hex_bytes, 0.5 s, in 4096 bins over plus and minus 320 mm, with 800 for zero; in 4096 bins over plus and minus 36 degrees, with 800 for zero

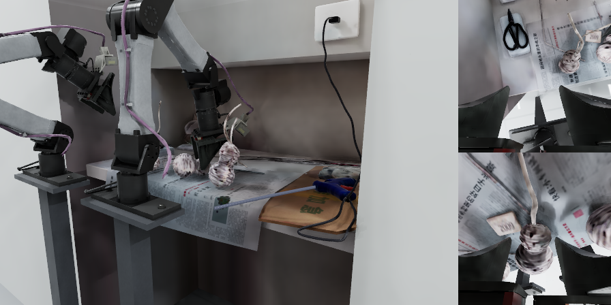R -77 212 903, 14 98 10, 27 6 -96, 75. L -375 71 1000, 60 59 53, 66 0 -75, 86. Camera 258, 0 20 98, 100 0 0

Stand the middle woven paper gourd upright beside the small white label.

7F97FE836804801830976800800800800800800000
